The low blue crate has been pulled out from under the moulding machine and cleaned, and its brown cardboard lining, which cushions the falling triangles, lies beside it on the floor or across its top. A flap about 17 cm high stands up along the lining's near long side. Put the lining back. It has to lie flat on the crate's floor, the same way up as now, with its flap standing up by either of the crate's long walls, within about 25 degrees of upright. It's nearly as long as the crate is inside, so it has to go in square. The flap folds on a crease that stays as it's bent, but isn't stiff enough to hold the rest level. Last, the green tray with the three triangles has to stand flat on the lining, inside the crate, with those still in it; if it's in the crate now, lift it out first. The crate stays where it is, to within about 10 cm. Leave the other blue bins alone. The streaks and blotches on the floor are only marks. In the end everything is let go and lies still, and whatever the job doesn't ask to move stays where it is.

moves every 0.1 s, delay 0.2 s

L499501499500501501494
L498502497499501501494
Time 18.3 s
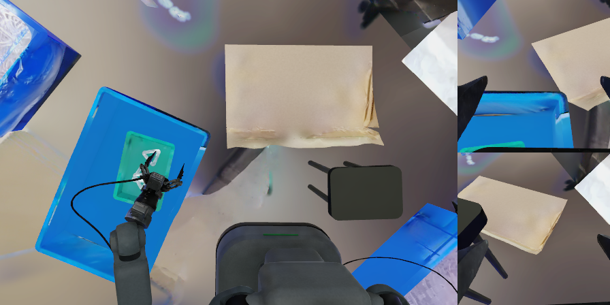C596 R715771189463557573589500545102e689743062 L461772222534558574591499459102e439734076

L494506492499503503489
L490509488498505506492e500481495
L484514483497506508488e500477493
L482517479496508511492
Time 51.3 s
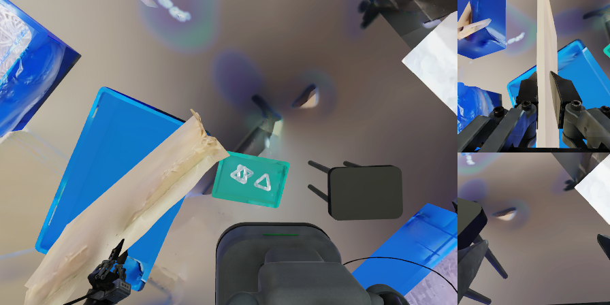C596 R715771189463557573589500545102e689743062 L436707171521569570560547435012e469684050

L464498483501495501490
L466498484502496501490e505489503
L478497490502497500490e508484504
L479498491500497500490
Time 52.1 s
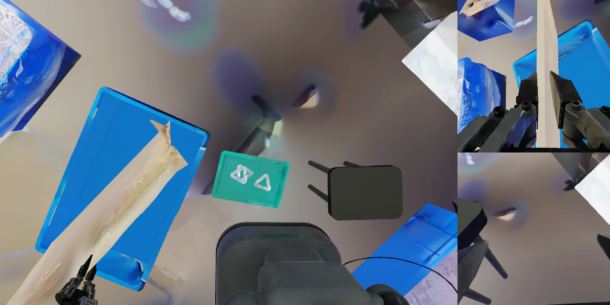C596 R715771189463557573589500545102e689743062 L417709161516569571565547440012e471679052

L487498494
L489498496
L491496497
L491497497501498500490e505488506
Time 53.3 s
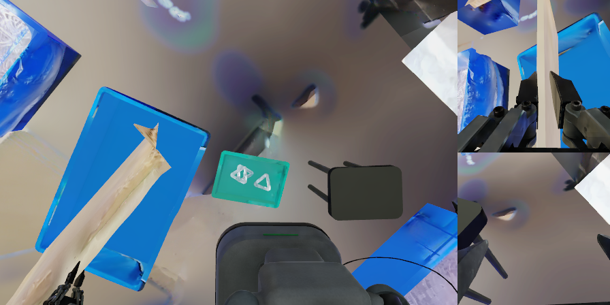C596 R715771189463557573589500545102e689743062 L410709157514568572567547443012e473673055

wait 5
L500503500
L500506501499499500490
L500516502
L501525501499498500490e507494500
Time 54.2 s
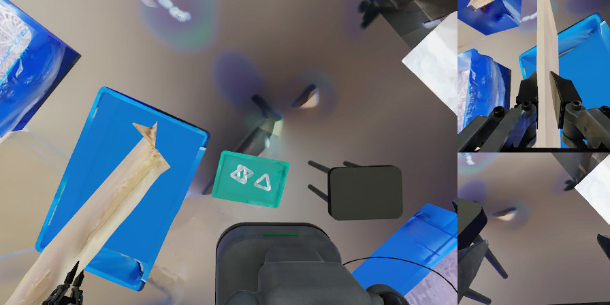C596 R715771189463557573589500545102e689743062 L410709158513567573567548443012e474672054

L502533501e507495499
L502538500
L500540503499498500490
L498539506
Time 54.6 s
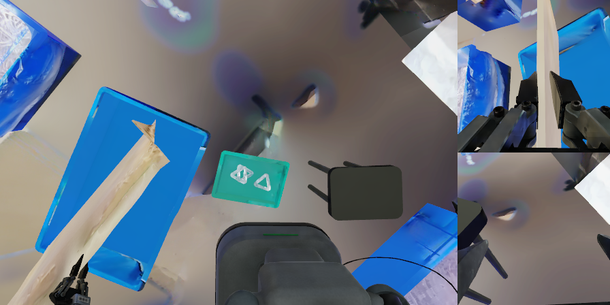C596 R715771189463557573589500545102e689743062 L410720159511568573567548444012e475672054

L497537509500497500490
L494536511501495501490
L493535512501494501490
L493536512501495501490
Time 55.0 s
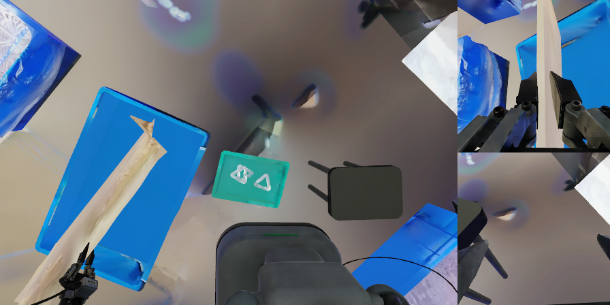C596 R715771189463557573589500545102e689743062 L407734163505567574569551449012e473674053

L493536513501495501490
L493535513501495501490
L493535512501495502490
L492535513501495503490
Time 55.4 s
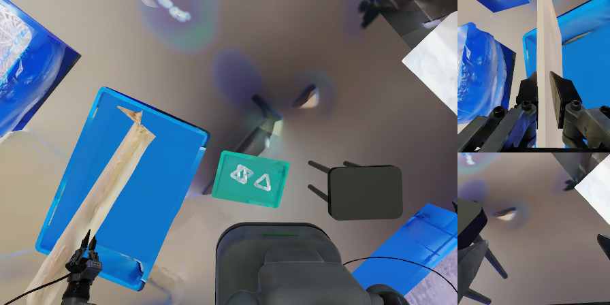C596 R715771189463557573589500545102e689743062 L402747169497565576572554456012e470677054

L492535513502495503490
L493534513502495503490
L494534512502495503490e486505509
L495534513502496502490e485505511
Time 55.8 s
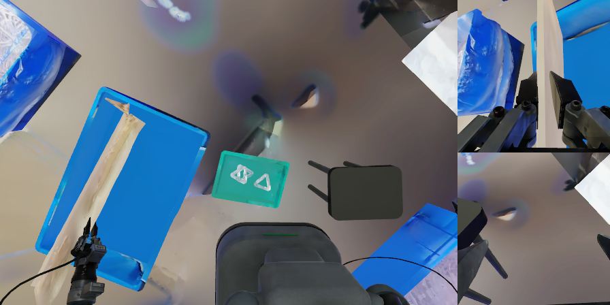C596 R715771189463557573589500545102e689743062 L397760174487563577572559464012e466680056

L501534507500497501490
L507532504500498501490
L516524496
L523520491
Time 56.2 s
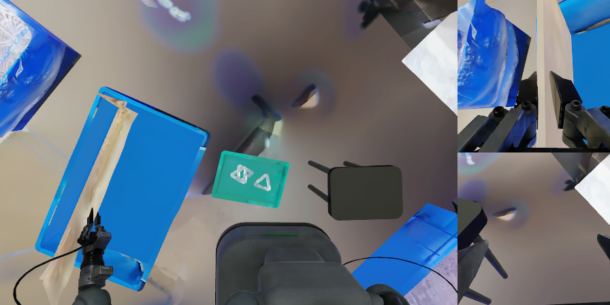C596 R715771189463557573589500545102e689743062 L396772178481560578572563469012e462681058

L531514487
L534511486
L536509486
L537509486e520488493
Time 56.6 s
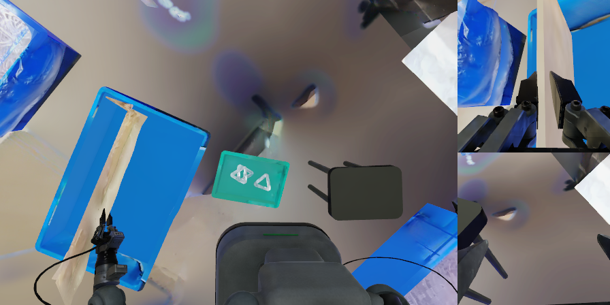C596 R715771189463557573589500545102e689743062 L406777173480560577572563469012e466681055

L537509485e520487494
L537510484
L537509485499500498490
L539509485498501497490
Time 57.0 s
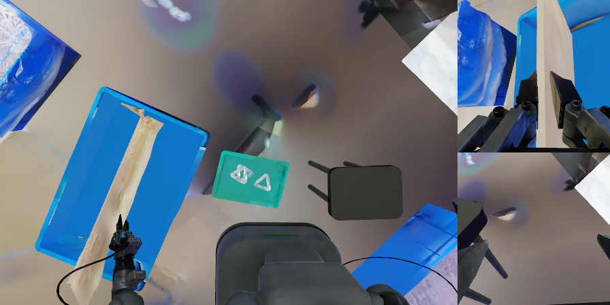C596 R715771189463557573589500545102e689743062 L418780167480560578571563470012e474677051

L539509485497501495490
L538510484496501493490
L538511484495501489490
L538512484494500487490
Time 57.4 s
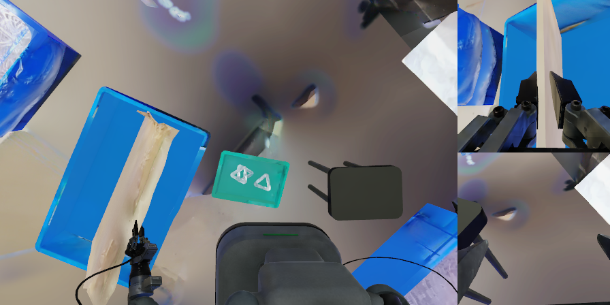C596 R715771189463557573589500545102e689743062 L432782161484563576575558468012e481672050

L536514485493501486490e504480515
L536517485492501484490e497481518
L532522485492501485490
L528526486493501487490
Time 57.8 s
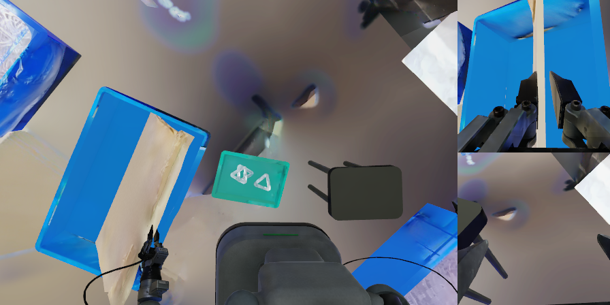C596 R715771189463557573589500545102e689743062 L445787155497571570585539464012e484667053

L522532489495501491490
L515535492497500494490
L507537496498500496490
L500538498498500497490
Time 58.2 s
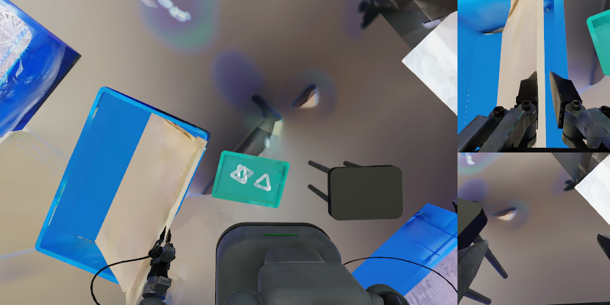C596 R715771189463557573589500545102e689743062 L454798152507575566588526461012e476668057

L494537500498500497490e463521514
L492536502498500497490e463521517
L489536503498500496490
L488536503498500495490
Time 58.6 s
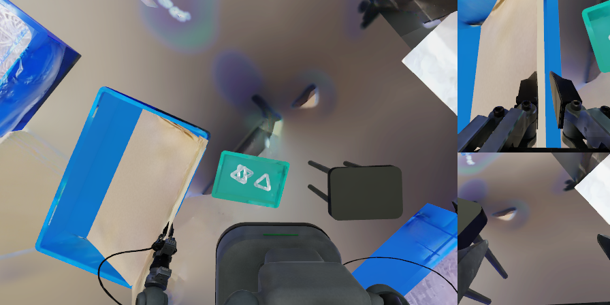C596 R715771189463557573589500545102e689743062 L452812153510576564589521461012e463677061

L486534504497500494490
L485534505496500493490
L484534505496501493490
L483534505496501493490e471523531
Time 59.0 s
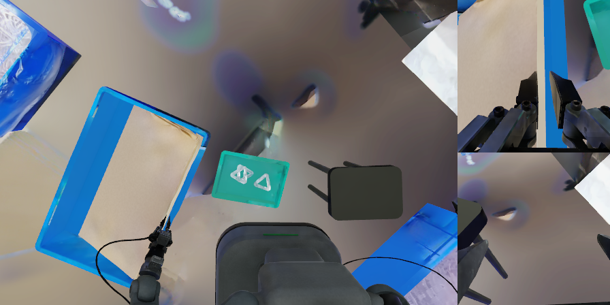C596 R715771189463557573589500545102e689743062 L447825155517577561591512461012e450687069

L484533504497501494490e473523533
L485534504497501494490
L489536502497500495490
L491537502498500498490
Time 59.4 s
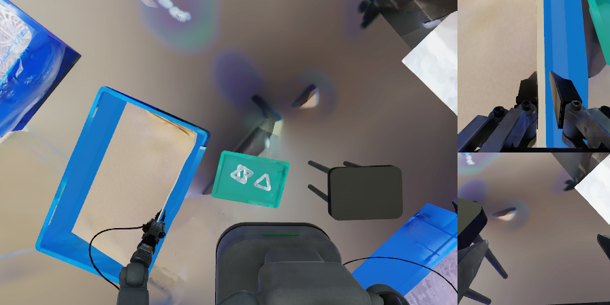C596 R715771189463557573589500545102e689743062 L442838157525578558592501460012e440697081

L495535500
L498531498
L500524497
L501520497
